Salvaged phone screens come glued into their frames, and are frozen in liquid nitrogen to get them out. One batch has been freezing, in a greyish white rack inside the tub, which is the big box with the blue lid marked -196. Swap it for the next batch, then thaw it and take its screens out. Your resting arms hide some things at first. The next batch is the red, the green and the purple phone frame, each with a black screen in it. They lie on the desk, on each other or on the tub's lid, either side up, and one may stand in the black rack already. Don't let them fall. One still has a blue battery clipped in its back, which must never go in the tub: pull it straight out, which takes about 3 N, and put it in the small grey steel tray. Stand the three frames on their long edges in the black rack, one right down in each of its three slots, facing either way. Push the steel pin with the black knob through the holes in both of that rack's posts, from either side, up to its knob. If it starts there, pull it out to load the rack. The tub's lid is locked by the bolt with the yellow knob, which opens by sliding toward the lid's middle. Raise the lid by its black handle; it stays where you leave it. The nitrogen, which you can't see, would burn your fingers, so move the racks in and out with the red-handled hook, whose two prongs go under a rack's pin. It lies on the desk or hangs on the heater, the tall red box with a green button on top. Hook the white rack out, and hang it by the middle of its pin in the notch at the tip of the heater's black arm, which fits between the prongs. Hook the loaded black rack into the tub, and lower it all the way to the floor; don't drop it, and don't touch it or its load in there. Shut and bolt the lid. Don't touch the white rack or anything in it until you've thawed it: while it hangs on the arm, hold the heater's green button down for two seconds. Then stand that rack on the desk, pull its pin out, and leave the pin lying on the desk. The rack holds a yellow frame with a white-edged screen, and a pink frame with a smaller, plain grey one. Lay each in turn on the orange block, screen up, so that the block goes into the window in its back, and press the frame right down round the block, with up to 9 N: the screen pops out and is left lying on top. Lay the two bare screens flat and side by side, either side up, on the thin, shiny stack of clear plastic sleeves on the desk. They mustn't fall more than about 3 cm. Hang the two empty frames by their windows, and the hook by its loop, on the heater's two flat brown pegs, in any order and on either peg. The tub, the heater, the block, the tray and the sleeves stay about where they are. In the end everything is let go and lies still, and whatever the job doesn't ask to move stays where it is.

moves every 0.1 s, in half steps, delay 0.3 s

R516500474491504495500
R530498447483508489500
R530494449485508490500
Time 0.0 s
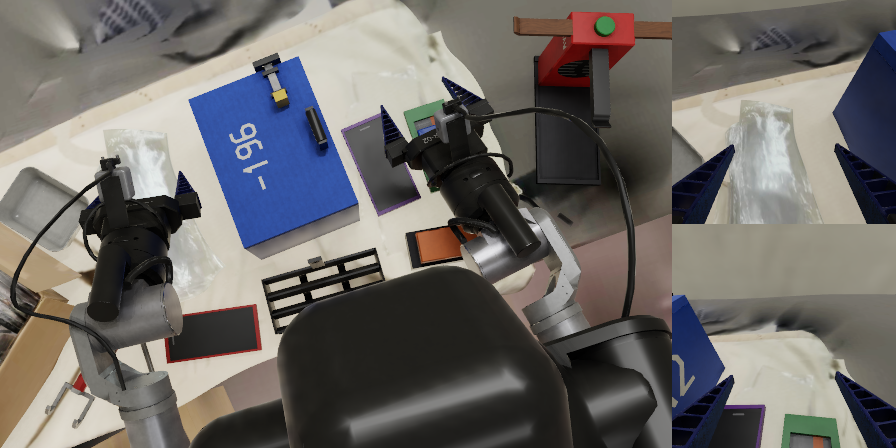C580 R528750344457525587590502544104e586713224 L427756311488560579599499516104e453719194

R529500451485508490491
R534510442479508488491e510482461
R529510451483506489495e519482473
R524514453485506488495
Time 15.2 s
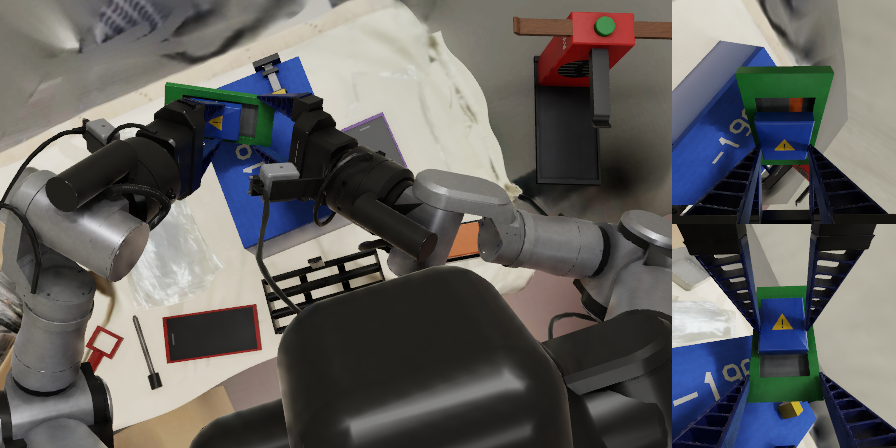C580 R472722323422537551515433572070e589704271 L461717320530574561516433573048e417700228

L508500495
L508500496
L506498496
L506498496
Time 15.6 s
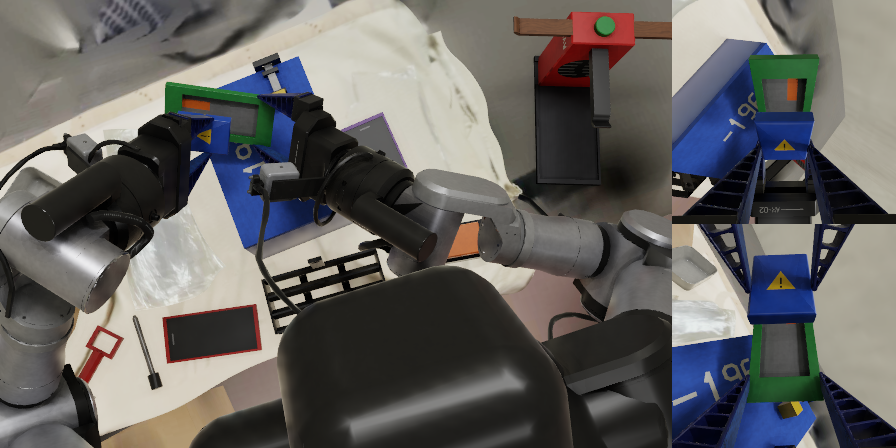C580 R472722323422537551515433572070e589704271 L460709314530573561516433573048e414698226

L506498496
L508498496
L508498496
L505500498
L503500497
L505500498
L505500498
L505498498
L505498498
L504500500
L504500500
L505498498
L505498498
L505498498
L482504496496486494490
L462508494493472489490
L448512496493466489490
L448512496492464488490e484496473
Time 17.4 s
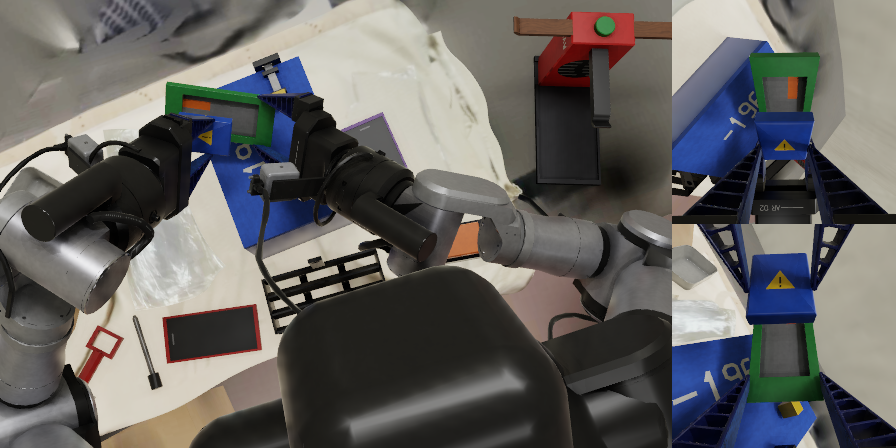C580 R472722323422537551515433572070e589704271 L460709313530573561513433573048e414698226

L448512496492464488490e481492476
L448512496493464491490
L448512496493464491490
L451514495491466490490
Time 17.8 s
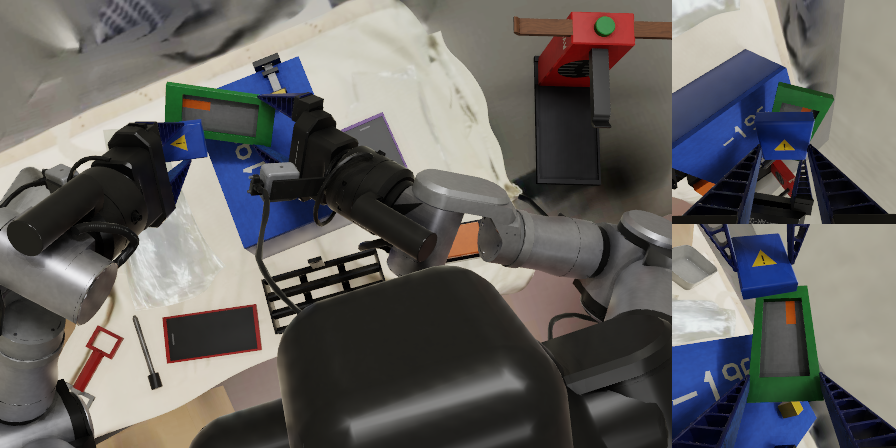C580 R472722323422537551515433572070e589704271 L450712312522575563489438578048e413699221

L450516496492464488490e487492484
L448518496492464488490e483488483
L449520494491464490490
L451520495491464490490
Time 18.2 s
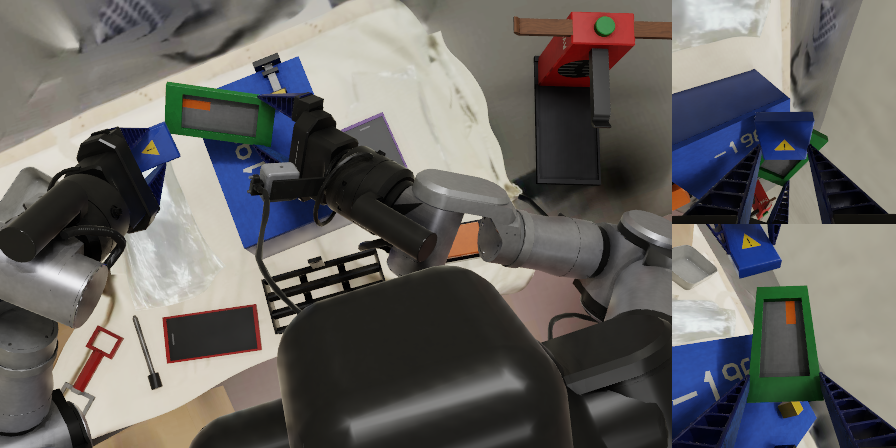C580 R472722323422537551515433572070e589704271 L440714311511578562464445575048e412700218

L453520495491464490490
L451522495492464488490e488490491
L453522495493464489490e482484491
L455526494491466490490
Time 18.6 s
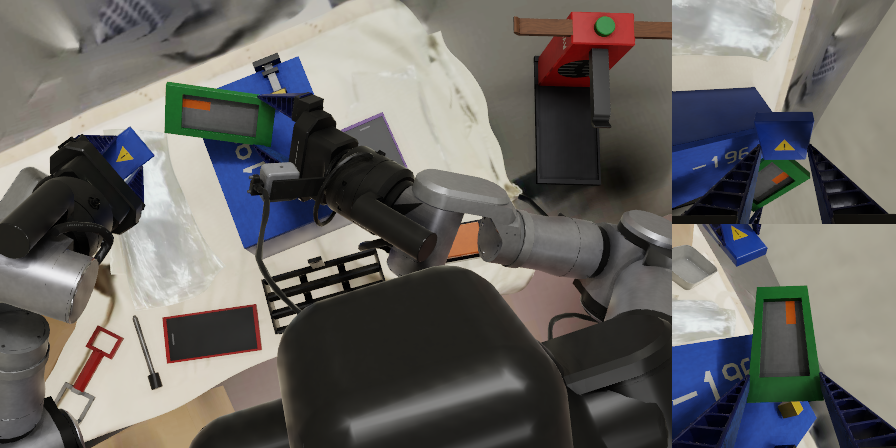C580 R472722323422537551515433572070e589704271 L430718310502581558440454566048e411699216

L456526497491466490490
L455526496491464490490
L456526497492464488490e490488503
L456526497492464488490e486484503
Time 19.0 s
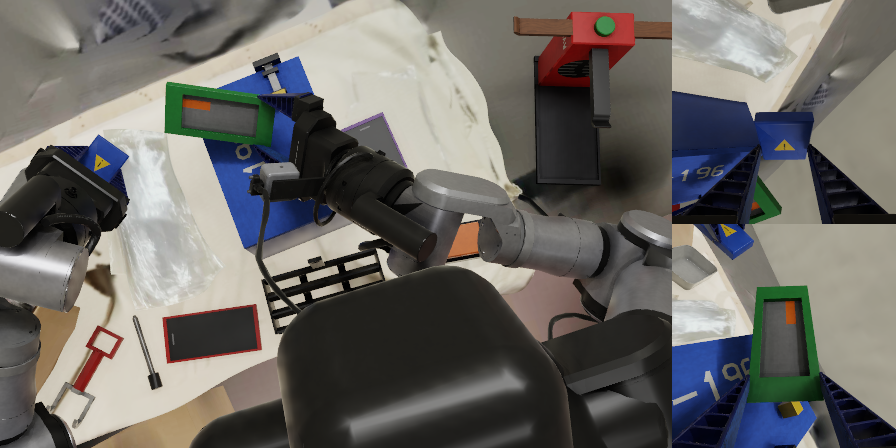C580 R472722323422537551515433572070e589704271 L421723309494585553421464550048e409697215

L459528495491466490490
L461530496491466490490
L458530497492466488490
L459530495492464488490e490488509
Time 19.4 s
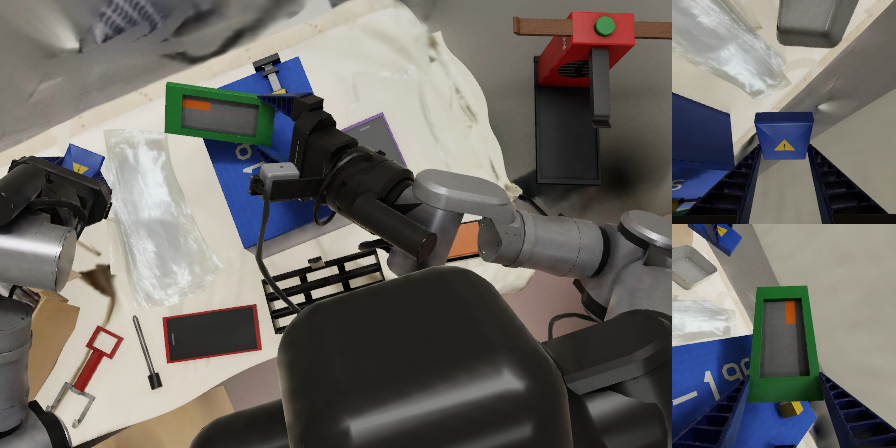C580 R472722323422537551515433572070e589704271 L412729308489589545408474529048e408696217

L459532495491464490490e488484510
L463534497491466490490
L465536498492466488490
L461536496492464488490
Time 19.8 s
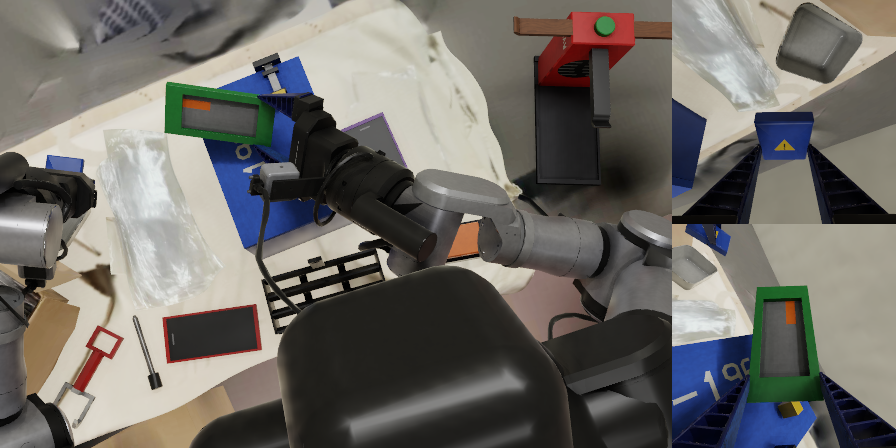C580 R472722323422537551515433572070e589704271 L403735306486592535402483505048e409696219

L459536495492464488490e497488518
L461536496492464488490e495484519
L463536495490466488490
L467536496490466488490
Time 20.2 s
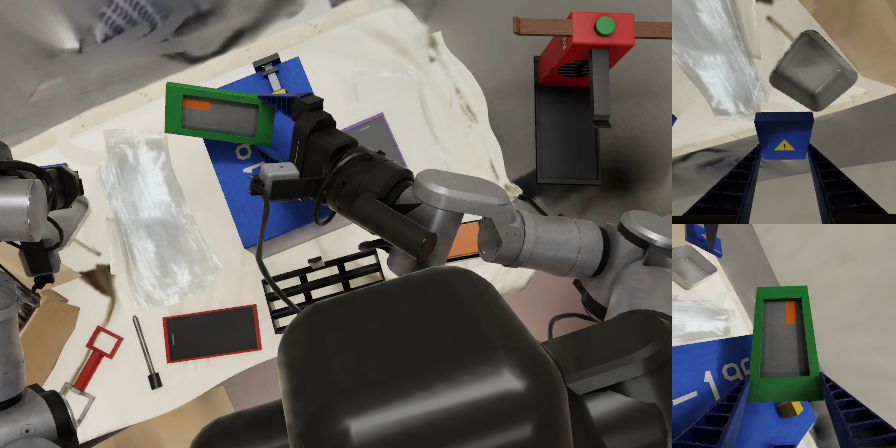C580 R472722323422537551515433572070e589704271 L396743306486596526402491480048e409695223

L469532497492468488490
L469526497495472492490
L475522499496476494490
L485512499497488497490
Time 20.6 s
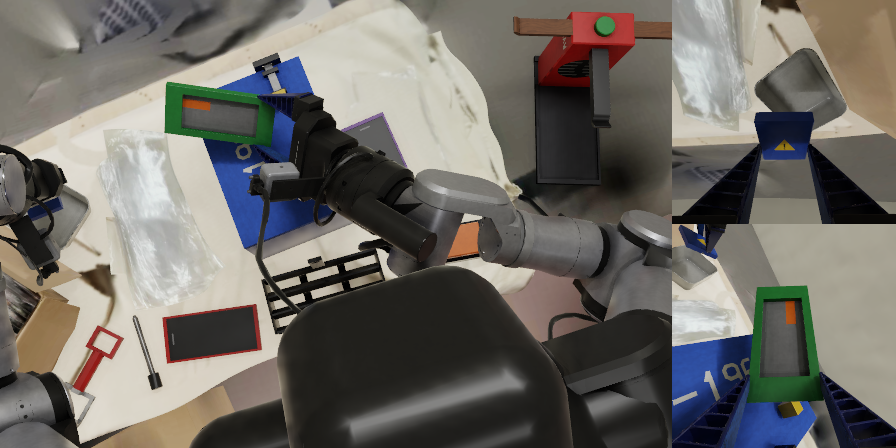C580 R472722323422537551515433572070e589704271 L389750304490598515410497457048e409693228

L487508500498490499490e493486508
L485510501499488497490e493484508
L489510500497490497490
L494510500497492497490
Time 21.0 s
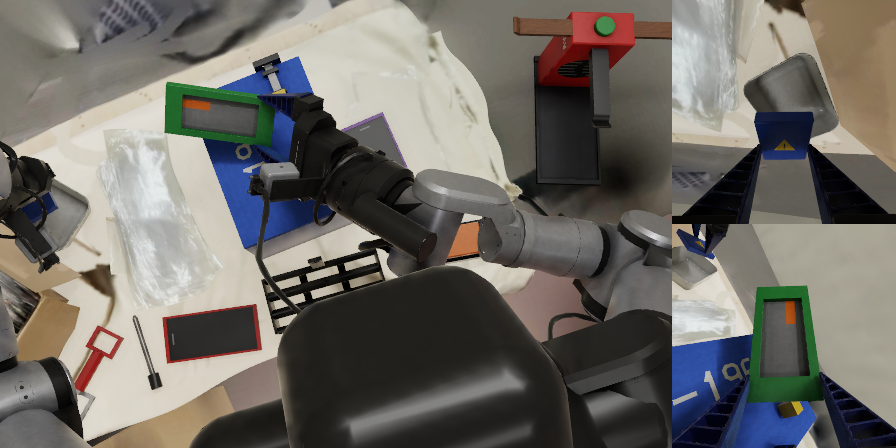C580 R472722323422537551515433572070e589704271 L385754304492599511417499444048e410691232

L493508502497492497490
L492510499497490497490
L491508501499490497490
L494506500
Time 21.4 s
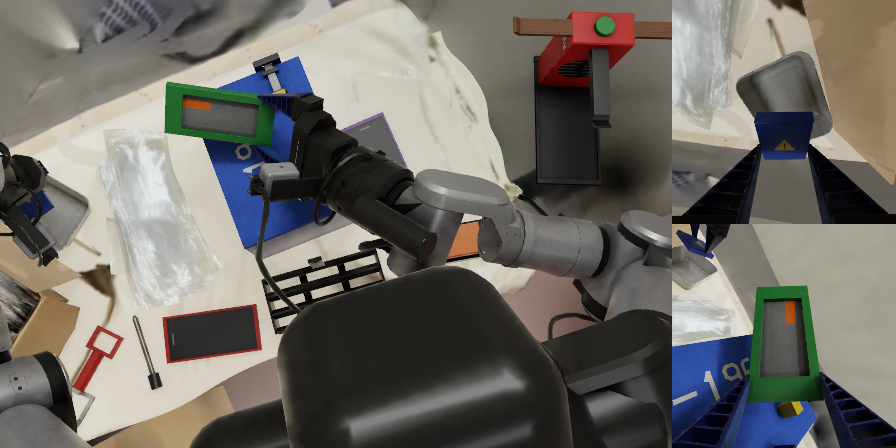C580 R472722323422537551515433572070e589704271 L382756303493599509421500439048e410689233

L495500502
hold
hold
hold
